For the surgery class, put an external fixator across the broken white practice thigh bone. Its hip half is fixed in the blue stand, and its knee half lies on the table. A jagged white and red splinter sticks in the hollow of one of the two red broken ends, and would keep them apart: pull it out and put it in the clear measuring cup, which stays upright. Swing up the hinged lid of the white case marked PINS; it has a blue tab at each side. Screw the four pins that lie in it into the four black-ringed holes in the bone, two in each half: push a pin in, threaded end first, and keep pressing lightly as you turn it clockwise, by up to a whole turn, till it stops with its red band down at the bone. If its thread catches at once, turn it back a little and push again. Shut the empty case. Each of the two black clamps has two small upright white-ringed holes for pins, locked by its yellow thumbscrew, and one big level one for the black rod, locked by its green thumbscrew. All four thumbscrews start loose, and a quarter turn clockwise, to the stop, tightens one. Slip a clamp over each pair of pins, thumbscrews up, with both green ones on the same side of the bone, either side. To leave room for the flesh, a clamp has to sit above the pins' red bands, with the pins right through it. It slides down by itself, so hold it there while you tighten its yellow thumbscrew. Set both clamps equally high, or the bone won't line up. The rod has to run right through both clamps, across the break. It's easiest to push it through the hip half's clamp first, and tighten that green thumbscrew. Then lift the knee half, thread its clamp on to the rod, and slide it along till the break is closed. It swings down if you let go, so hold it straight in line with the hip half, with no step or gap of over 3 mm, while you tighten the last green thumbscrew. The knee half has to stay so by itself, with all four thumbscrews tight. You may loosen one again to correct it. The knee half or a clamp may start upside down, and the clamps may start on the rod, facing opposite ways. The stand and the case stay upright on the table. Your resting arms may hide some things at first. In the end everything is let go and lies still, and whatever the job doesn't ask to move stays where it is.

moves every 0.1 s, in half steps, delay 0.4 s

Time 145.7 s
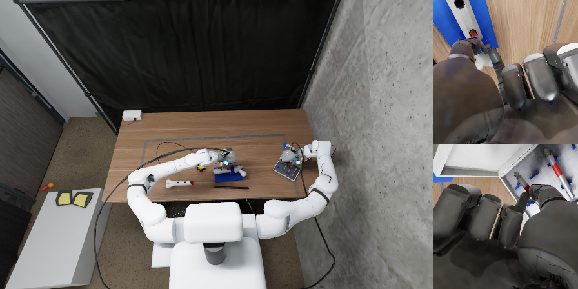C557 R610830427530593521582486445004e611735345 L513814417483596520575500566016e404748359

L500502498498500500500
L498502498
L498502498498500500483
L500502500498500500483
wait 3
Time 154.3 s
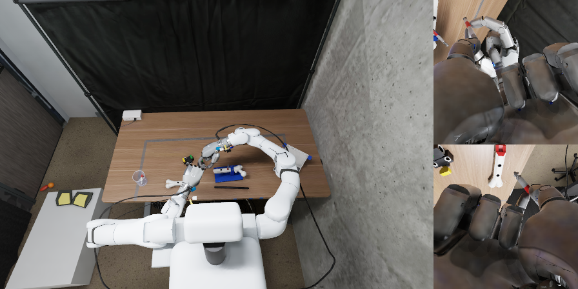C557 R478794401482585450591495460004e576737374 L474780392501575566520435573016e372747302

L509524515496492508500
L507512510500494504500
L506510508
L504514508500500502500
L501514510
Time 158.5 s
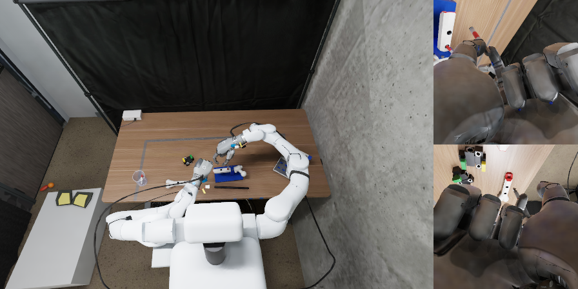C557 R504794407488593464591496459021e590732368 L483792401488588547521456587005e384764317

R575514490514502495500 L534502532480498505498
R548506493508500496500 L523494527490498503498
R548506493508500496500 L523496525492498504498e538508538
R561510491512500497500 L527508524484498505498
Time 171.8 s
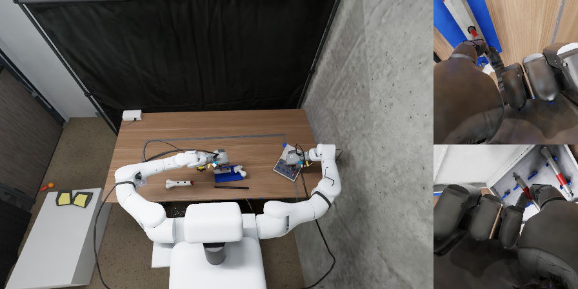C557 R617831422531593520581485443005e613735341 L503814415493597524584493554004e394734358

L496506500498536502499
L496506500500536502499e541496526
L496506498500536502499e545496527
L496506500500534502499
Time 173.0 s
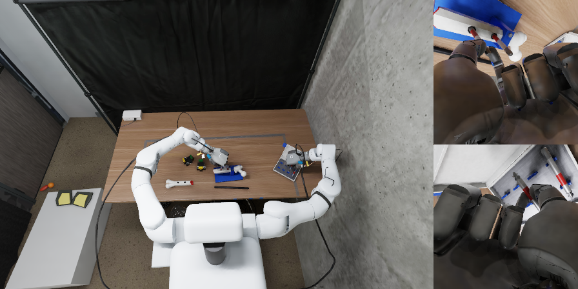C557 R617831422531593520581485443005e613735341 L502815415510597523598494484010e417726373

hold
hold
L500496500500486500500
L500494500500470502500
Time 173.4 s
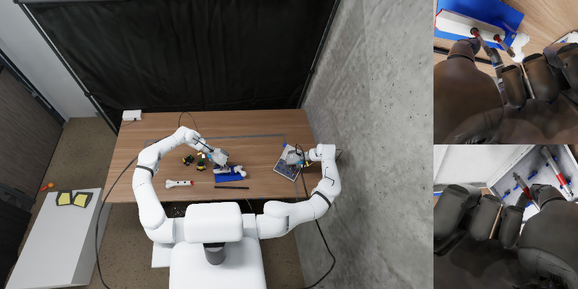C557 R617831422531593520581485443005e613735341 L502815415509597523599494484016e417726372

L498492500500462502500
L500492498498464500500
L500492496498464500500
L500492496500464502500
L502492496500464502500
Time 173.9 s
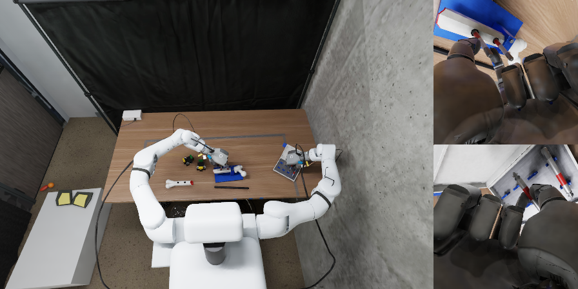C557 R617831422531593520581485443005e613735341 L502815415503597524600496502016e411727370

L504494494500462502500
L502498494500462500500
L502498492500464500500
L502500492500464502500
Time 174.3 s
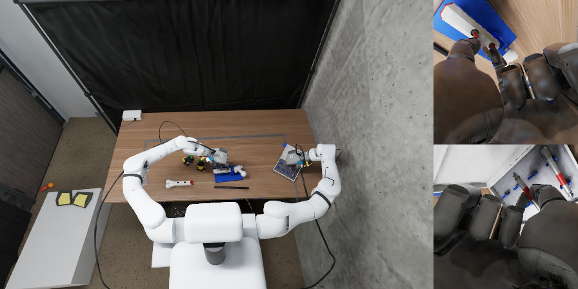C557 R617831422531593520581485443005e613735341 L501813416496597523596498528016e401730364

L506498492500464500500e485534477
L507498490498464500500e491536479
L506498492498462500500
L506498492500462500500
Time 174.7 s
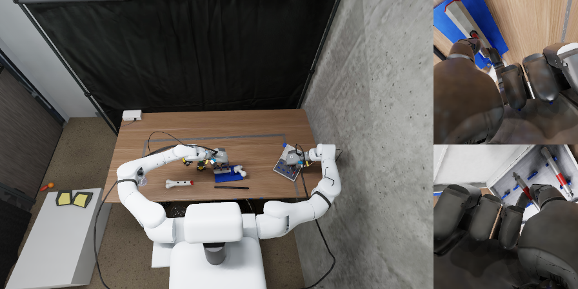C557 R617831422531593520581485443005e613735341 L501813416488597521585499553016e395734359

L508498492500464500500
L509500490500464500500
L508500492500464500500
L509504490498464498500
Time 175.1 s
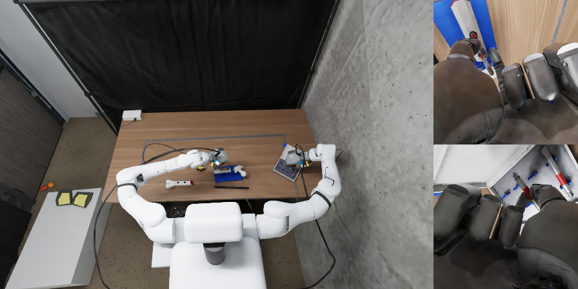C557 R617831422531593520581485443005e613735341 L500813416481597517567500574016e395740356

L509506488498464498500
L509506490498462500500
L511506489498464500500
L509506490498480498500
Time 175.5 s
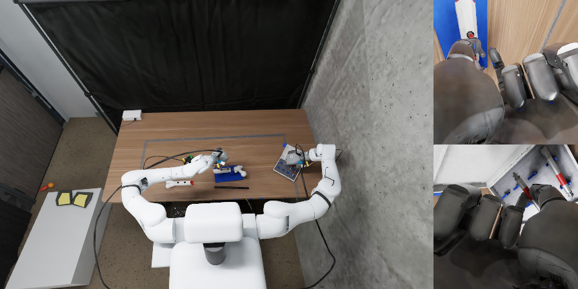C557 R617831422531593520581485443005e613735341 L501813417477597512545500589016e400746356

L504506492498494498500
hold
hold
hold
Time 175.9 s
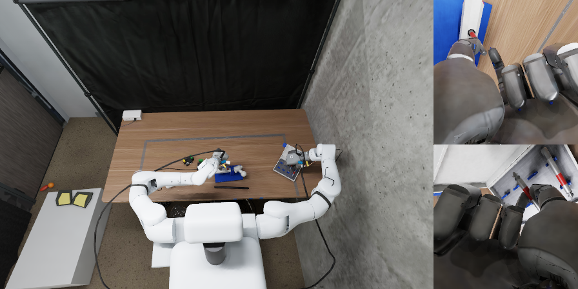C557 R617831422531593520581485443005e613735341 L502813415475597506524500597016e407751358

hold
L500498502
L500496502
L500496502500500502483
L500498502500500502483
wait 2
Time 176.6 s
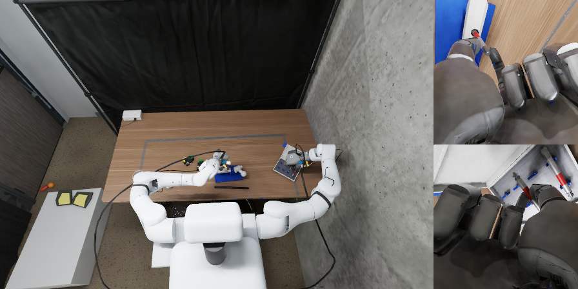C557 R617831422531593520581485443005e613735341 L502814415475597505523500597016e407752359

hold
hold
hold
hold
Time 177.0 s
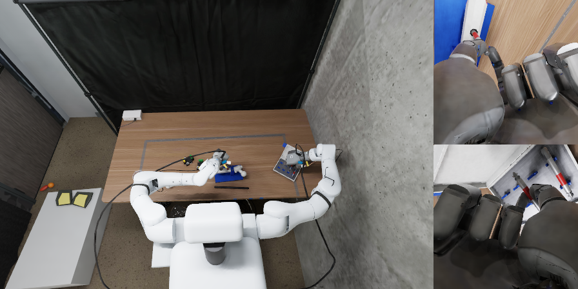C557 R617831422531593520581485443005e613735341 L502814416474597506523501597005e406751358

hold
L500502500
L500504500
L500504500500514498499
L498504500500528498499
L496500500500534500499
L496500500500534500499
L496500500498534500499
L496500500498534500499
L496500500500536502499
L496502500500536502499
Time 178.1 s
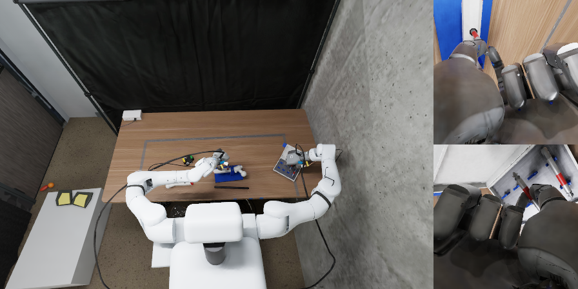C557 R617831422531593520581485443005e613735341 L502814416477597511544500590004e400747357

L496502500500534500499
L496502502500534500499
L496502502500534500499
L496502502500534502499
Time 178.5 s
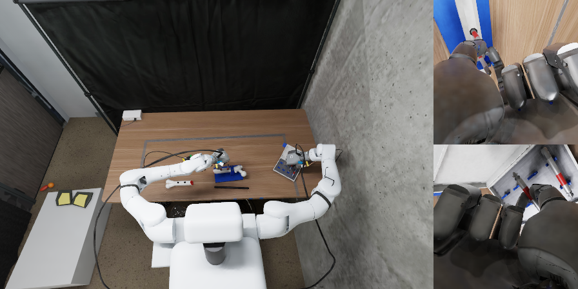C557 R617831422531593520581485443005e613735341 L502814416481597516565500576004e396742356

L496502502500534502499
L496502502500534502499
L496504502500534502499
L496504502500534502499
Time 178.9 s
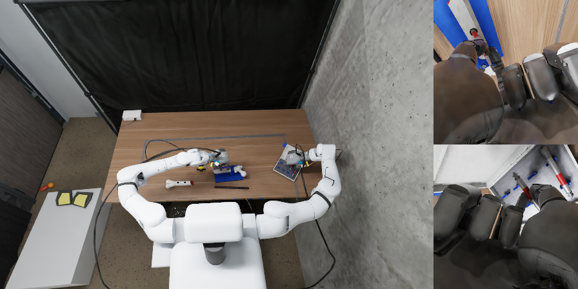C557 R617831422531593520581485443005e613735341 L502814415486597521582500558004e396737358

L496504502500534500499
L496504502498534500499
L496502502498534502499
L496502502500534502499
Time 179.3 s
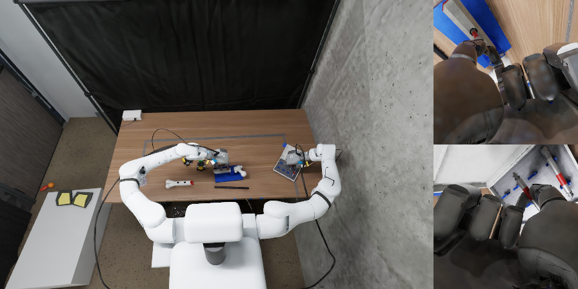C557 R617831422531593520581485443005e613735341 L502814415491597524593500535004e400733362

L496502502500534502499
L496502504500534502499
L498502504500534502499
L498502504500534502499
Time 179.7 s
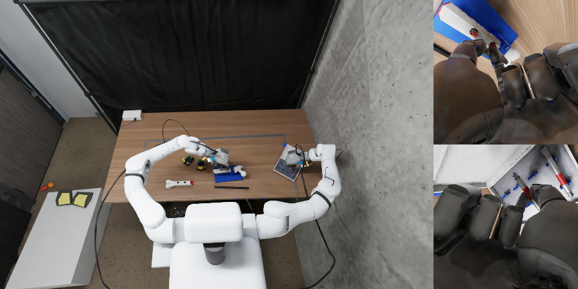C557 R617831422531593520581485443005e613735341 L502814415498597526600500508004e409729368

L496502504500518502499
L496500504
L496500502
L496502502
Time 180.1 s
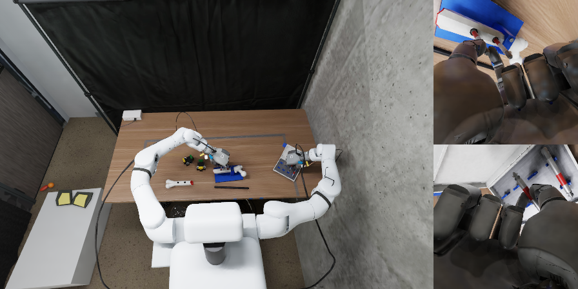C557 R617831422531593520581485443005e613735341 L502814415504597525599500485004e416726372

L496502504
L496500502
L498500502
L498502502
